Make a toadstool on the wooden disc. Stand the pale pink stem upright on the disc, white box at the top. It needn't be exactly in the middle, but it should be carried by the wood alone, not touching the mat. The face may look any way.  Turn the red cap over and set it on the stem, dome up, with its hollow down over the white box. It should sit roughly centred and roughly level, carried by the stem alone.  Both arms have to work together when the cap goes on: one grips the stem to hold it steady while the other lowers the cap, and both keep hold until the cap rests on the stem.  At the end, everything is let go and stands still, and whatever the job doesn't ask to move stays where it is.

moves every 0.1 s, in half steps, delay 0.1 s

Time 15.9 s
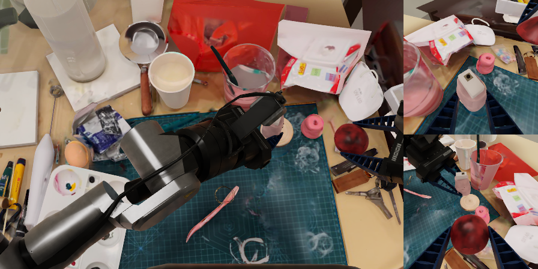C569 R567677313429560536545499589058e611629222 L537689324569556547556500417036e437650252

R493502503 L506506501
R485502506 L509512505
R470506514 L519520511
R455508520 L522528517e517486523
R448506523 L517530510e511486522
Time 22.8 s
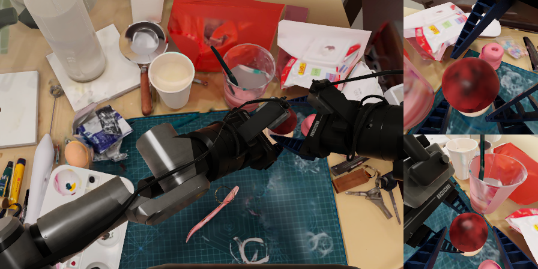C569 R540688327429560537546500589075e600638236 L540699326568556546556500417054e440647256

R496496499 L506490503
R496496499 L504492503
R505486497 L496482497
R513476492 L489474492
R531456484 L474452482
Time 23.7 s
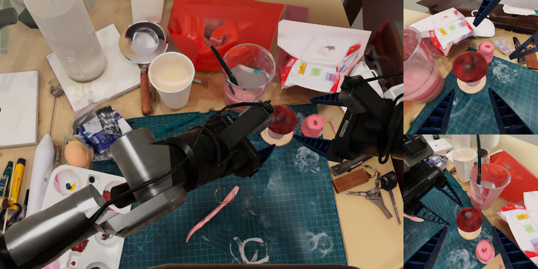C569 R549676322429560537546500589075e607632232 L531690320568557546556500417054e429647252

R515478492 L491470495
R505488495 L498480500
R500494498 L502484502
R496498497 L504486503
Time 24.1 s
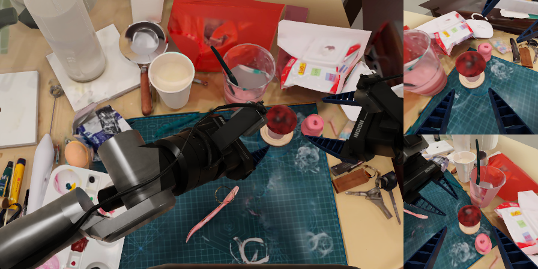C569 R552673320429560537546500589075e609630230 L528687318568557546556500417054e426647251

R496498497 L506486503
L506486503
L506486503
L506486503
L506486503
L504490503
L504494503
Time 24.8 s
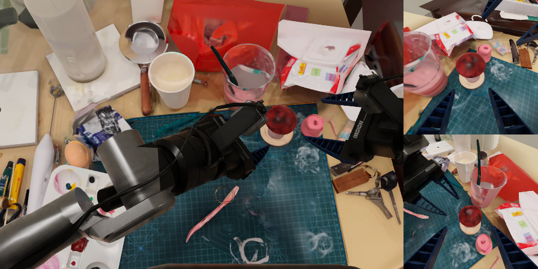C569 R551673320429560536545500589075e609630230 L528686319568556546556500417054e426647251

L502496502
hold
hold
hold
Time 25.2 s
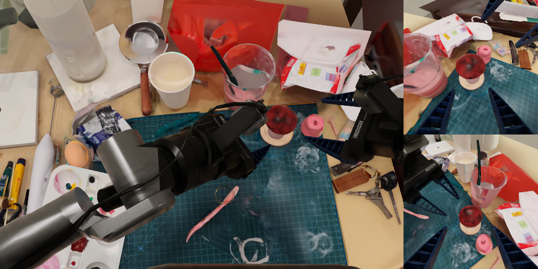C569 R551673320429560536545500589075e609630230 L529686319569556546556500417054e426647251

hold
hold
hold
hold
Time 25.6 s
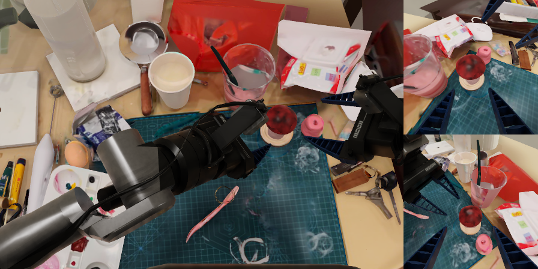C569 R551673320429560536545500589075e609630230 L529685319569556547556500417054e426647251

hold
hold
hold
hold
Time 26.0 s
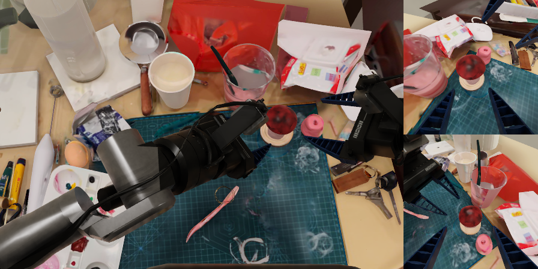C569 R551672320429560536545500589075e609630230 L529685319569556547556500417054e426647251

done
